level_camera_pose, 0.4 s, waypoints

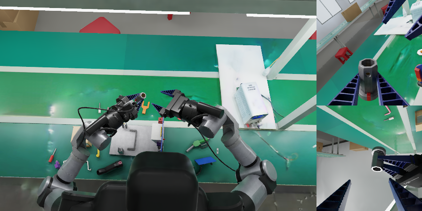R 11 897 439, -71 47 52, -57 6 -82, 69. L -71 937 465, 64 23 73, 59 46 -66, 30. Camera 1227, 1 91 41, 100 -1 0
R503724360429547552443506418069 L482734366564523573559546434030

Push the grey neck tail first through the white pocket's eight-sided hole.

R509727357434546560445525420070 L481735367570529565563519425000
